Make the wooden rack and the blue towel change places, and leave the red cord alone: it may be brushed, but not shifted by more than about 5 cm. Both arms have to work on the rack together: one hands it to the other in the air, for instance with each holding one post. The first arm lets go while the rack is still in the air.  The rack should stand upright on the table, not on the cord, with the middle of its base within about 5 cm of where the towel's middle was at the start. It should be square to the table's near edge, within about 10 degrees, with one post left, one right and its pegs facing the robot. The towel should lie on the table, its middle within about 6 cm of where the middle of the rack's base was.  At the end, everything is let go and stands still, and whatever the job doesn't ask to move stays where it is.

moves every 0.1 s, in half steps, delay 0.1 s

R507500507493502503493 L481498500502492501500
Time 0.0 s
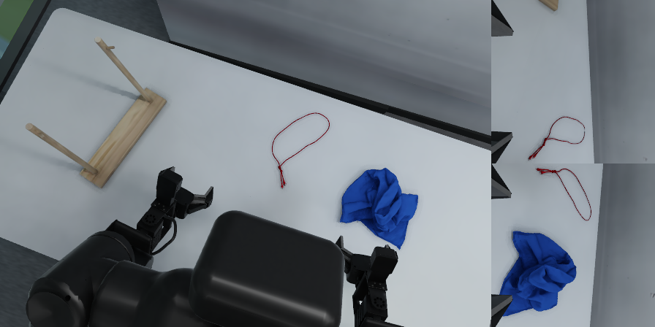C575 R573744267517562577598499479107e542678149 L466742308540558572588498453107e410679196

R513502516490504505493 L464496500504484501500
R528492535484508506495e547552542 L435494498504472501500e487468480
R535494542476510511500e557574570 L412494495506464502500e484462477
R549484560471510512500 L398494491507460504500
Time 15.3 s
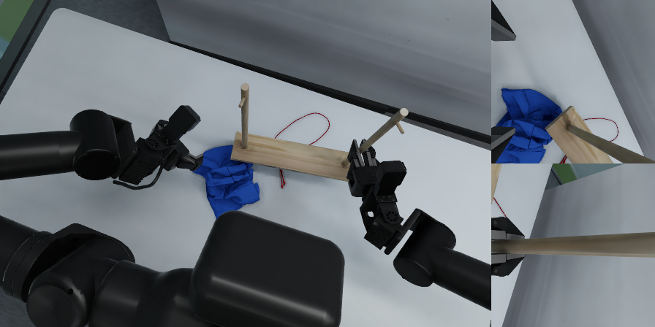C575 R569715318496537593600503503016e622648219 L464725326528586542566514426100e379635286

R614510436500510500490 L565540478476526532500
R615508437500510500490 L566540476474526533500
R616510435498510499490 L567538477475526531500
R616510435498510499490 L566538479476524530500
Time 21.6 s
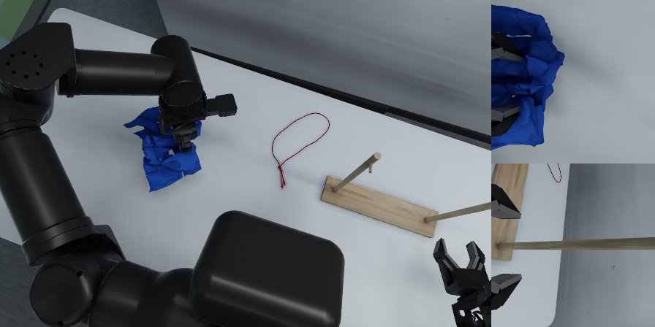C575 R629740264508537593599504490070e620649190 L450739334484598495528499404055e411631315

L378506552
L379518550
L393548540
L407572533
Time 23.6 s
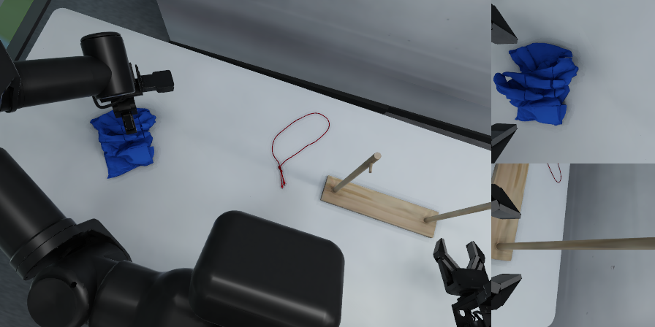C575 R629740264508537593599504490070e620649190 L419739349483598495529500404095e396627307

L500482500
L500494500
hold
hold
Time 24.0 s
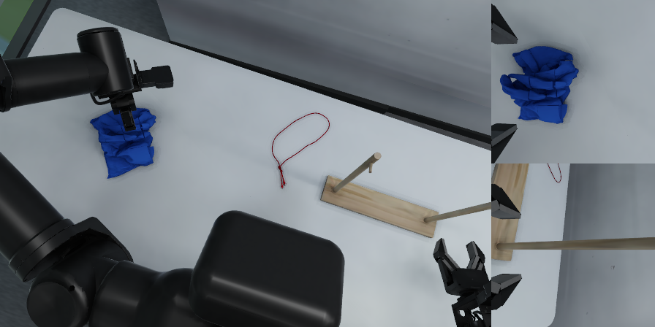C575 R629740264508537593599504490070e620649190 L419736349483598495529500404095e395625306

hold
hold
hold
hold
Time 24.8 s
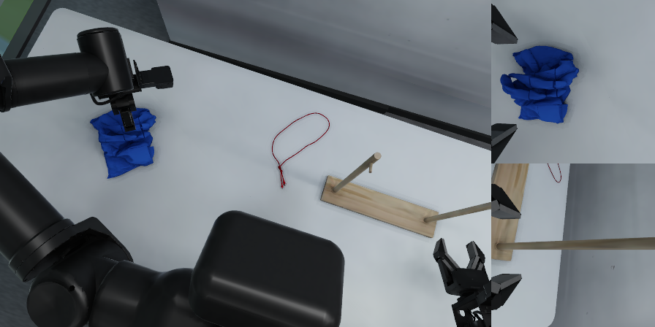C575 R629740264508537593599504490070e620649190 L419736349483598495529500404095e395625306

hold
hold
hold
hold
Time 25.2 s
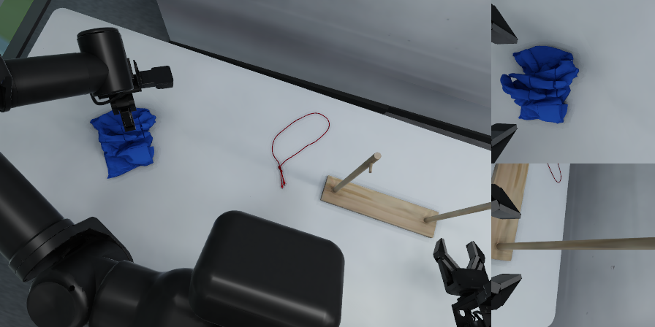C575 R629740264508537593599504490070e620649190 L419736349483598495529500404095e395625306

done
